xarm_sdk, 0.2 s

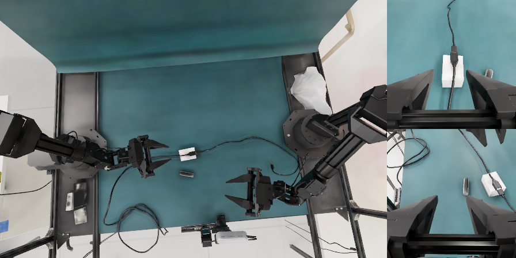R -189 -96 186, 16 90 -40, 99 -16 1, 38. L -43 117 120, 10 -91 -40, -99 -11 2, 42. Camera -154 16 1007, 22 -1 -98, -9 -100 -1
right.set_servo_cartesian([-189.0, -95.8, 186.1, 178.5, -66.3, 81.9])
right.set_gripper_position(481)
left.set_servo_cartesian([-42.7, 116.6, 119.8, 177.0, -66.3, -80.7])
left.set_gripper_position(533)

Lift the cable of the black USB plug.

right.set_servo_cartesian([-188.8, -95.8, 186.0, 178.6, -66.3, 81.7])
right.set_gripper_position(490)
left.set_servo_cartesian([-44.2, 116.3, 118.4, 177.4, -66.1, -81.3])
left.set_gripper_position(539)
